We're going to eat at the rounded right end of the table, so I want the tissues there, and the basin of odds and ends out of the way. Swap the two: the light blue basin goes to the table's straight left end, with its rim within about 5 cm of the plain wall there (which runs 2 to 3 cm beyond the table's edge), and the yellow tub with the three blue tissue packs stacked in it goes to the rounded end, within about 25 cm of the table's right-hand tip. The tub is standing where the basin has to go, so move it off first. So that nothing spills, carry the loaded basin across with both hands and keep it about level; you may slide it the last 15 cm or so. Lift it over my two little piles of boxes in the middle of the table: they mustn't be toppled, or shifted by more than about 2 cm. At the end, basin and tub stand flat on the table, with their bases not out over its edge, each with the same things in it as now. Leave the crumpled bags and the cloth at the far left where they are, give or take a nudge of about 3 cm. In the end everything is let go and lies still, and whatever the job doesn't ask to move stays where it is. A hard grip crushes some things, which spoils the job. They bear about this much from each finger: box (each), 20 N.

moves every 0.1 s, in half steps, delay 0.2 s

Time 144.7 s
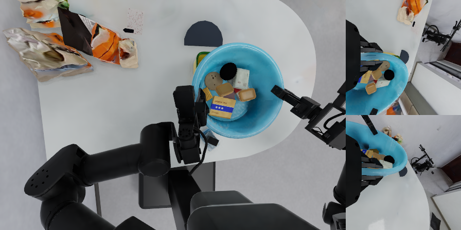C597 R603653267451564559581558505023e655634163 L534653263525570567592462506025e441625196

R429504498498490500490 L431500478500492502490
R429504498498490498490 L431500478500490502490
R427504497500492498490 L430500475500490502490
R427504495500492500490 L431500476500492502490
R430504494500490500490 L434500474500492502490
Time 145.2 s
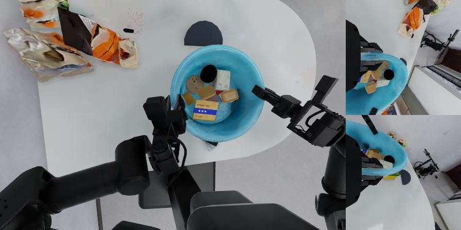C597 R585653267447564555581558511023e651638170 L516653258519570569592462513025e428607187

R428502491500490500490 L432502472500492502490
R429504489498490498490 L433504470500492502490
R429504487498490498490 L433504466498492502490
R428504485500490500490 L434506462498492502490
R430506484500490500490 L436506462498492502490
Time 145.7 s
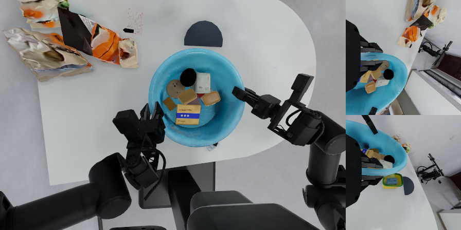C597 R568653265443564551580558517023e643643176 L499652251515569570590462519025e422582184

R430506484498490500490 L435506460498492502490e510416520
R428504483498490500490 L432504462498492502490e514424523
R430504484500490498490 L437508460495492503490
R428504483500490498490 L435508460495490503490
R426502483500490500490 L433506460498490502490
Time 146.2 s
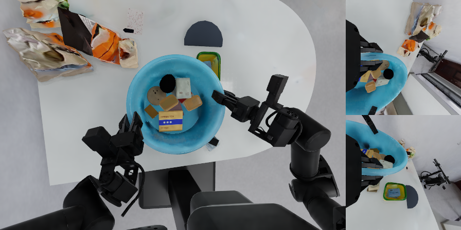C597 R550653262439564547578558523023e634647182 L483652243509569572589462525024e423561187

R428502483500490500490e472504527 L435506460498492502490
R428502481498490500490e477502532 L435506460498492502490
R426502481500490498490 L435506460498492502490
R426502483500490498490 L434506462497492504490
R426502483500490500490 L436504462497492504490
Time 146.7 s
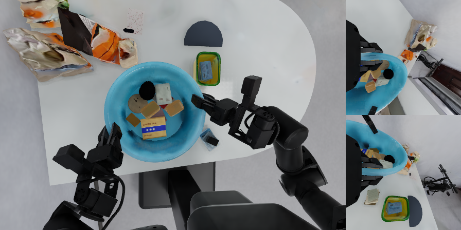C597 R533653258436564542576558529023e625649189 L467652235504569572586461532024e426551188

R426502483500490500490e476496538 L435504460498492502490
R426500481500490500490e483492543 L437504460496492501490
R428502481500490498490 L438504463498492502490
R426502483500490498490 L436504462498492502490
R428502483500490500490e469490541 L438504465498492502490e508478471
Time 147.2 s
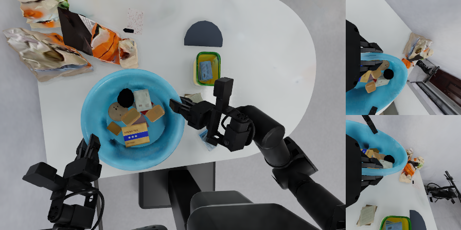C597 R515653255433564537574558534023e617649196 L451653226499570572584462539024e429545188

R430512484500490500490e481486543 L442512466500492502490e499490465
R431520486502490498490 L441520468500490502490
R442522486500492498490 L451522472498492502490
R448534487500492498490 L456532475500494502490
R447546489500490500490e491486533 L457546473500492500490
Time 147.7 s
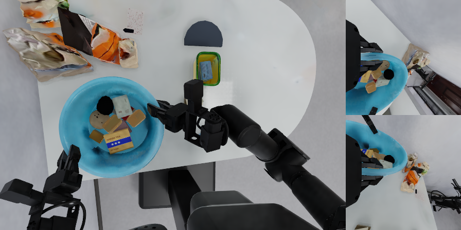C597 R498656251430564532571558540023e610647204 L437656218493570571581462546024e428545182

R453548488500492500490e496484538 L462546474500494500490
R463552492503492496490 L470550479500494500490
R465560491501494496490 L473558480500494500490
R469558492500494498490 L475554483
R479538494e496490520 L482534488500498502490
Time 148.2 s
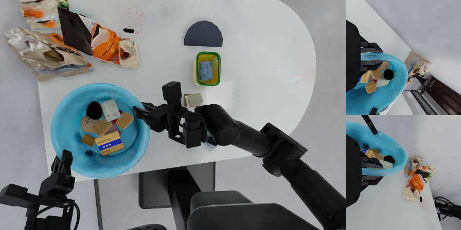C597 R487669250428564527568558544023e606644209 L428669212488570571578462550024e424555179

R487532495e501488523 L489528494
R490532498 L493530494500498500490
R493532496500498498490 L493530493
R493526496 L493524494
R493522496 L493518494
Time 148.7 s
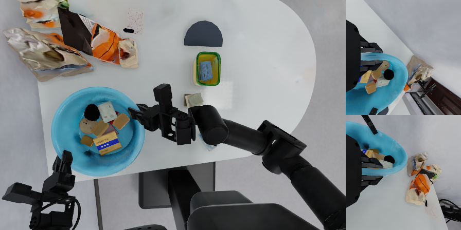C597 R483677249428564526567558546023e605643212 L425677211487570570577462552024e422564177

R493518496500498498490e498490518 L495514495
R495516497e502488521 L497514495498498500490
R496516499 L498514498
R496516497 L496512497
R496516497 L496512497
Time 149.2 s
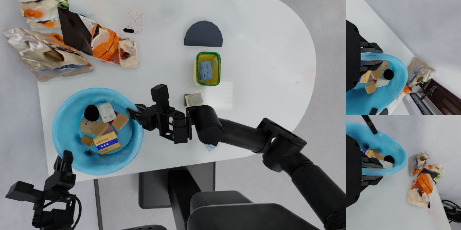C597 R482681249428564525567558546023e604642214 L424681210486570570576462553024e421568176

R496512497 L496508497
R498508498e502494513 L498504498
R499506496e502494513 L499504496
R501506496 L501504496
R501506496 L501504496
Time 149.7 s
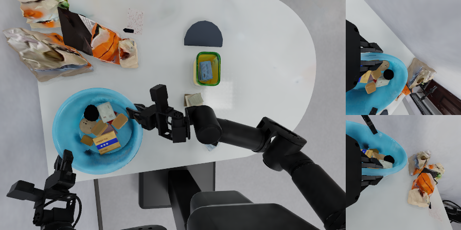C597 R481682249427564525567558546023e604641214 L423682210486570570576462553024e421570176

R501506496 L501504496
R501506496 L501504496
R501506496 L501504496
R501504496 L501504496
R501504496 L501504496
R500504498500498500528 L501504496
R500504498500498500528 L501502496
R500500498500498500523 L501504496
R498496500500500500507 L501504496
R498496500 L501504496
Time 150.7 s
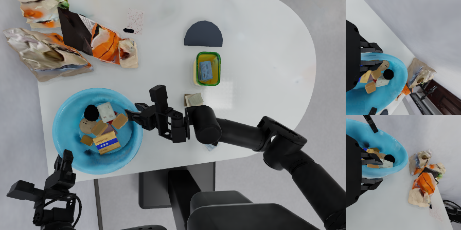C597 R481684249428565525568557547048e604641215 L423682210486570570576462552024e421570176

R498496500 L501504496
R498496500 L501504496
R505486503 L501504496
R513474509 L501504496
R532462523502502498500 L501504496
R545452528503504496500 L501504496
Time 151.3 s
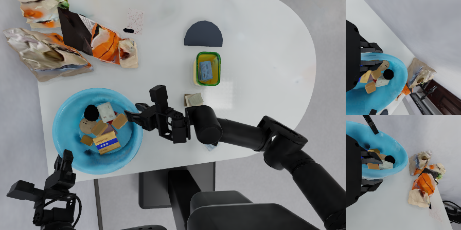C597 R482681249428565525567557547048e606641216 L423682210486570570576462552024e421570176

R538458524503506496500 L501504496
R542464523506508493500 L500504492498496500490
R554468523506510491500e538486516 L496504489
R556466528506510491500e539484518 L495504487498494500490
R560478527506512489500 L490504480498488500490
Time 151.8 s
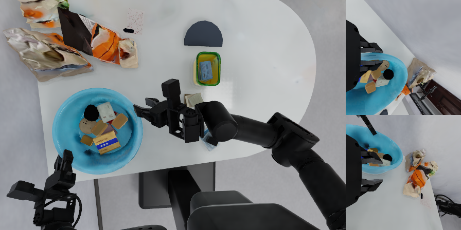C597 R494671255433567531573553544048e613639218 L423682210486569570576462553024e421570176

R564486527507514487500 L487502475498484500490
R564492527506514489500 L487502475498486500490
R562496525506514489496 L485502472498482500490
R568502526507514487500 L484502470498478500490
R566504526507514487500 L486502471498478500490
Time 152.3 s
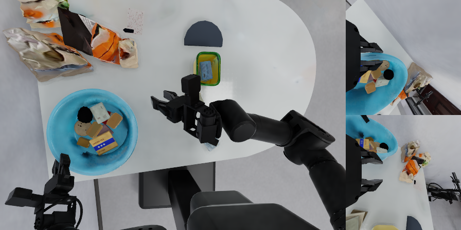C597 R509667261445572542583542537048e622637219 L420682205477570568569462562024e421571175

R568504528507514487500 L485502472498478500490
R568502528507514487500 L483502472498478500490
R568502528509516487500 L483502472500478500490
R568502526509514487500 L487500473500478500490
R569504524507514487500 L489500475498476500490
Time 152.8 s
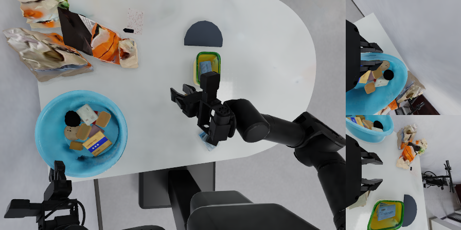C597 R526668268459574553591530529046e631636217 L415682199464570562555462574024e421572173

R568502528507516487500e526500483 L488500477498478500490
R568504526506514489494e524502481 L493500486500488500490
R570504527505514487494 L497500493
R570504527505516487500 L499502496e501496486
R566502526507514487500 Le501496484
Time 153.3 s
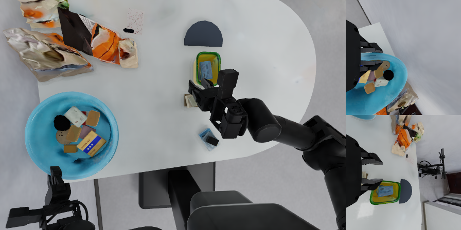C597 R544669275475575562597517518041e638634214 L413682195456570557545462581024e421573172

R570504527507514487500 L499500496
R562502525506514489500
R540502514506510493500
R533502511504508493500
R536502512504508493500
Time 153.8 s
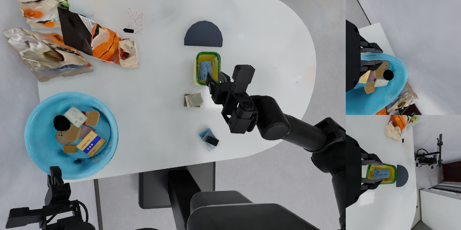C597 R558669281489573568599508508040e644633212 L413682195456570556545462581024e421573170

R534500513503506495500e507502487
R529502510501506494500e504504489
R523502507501506496500
R519502508503504496500
R519502508
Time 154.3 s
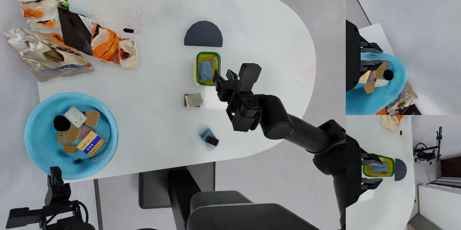C597 R565669283496572569600503503040e645632211 L413682194456570556544463581024e421573170

R515502505501504496500
R515502505
R513500505500504498500
R513500505 Le502496488
R509502504 Le502496488
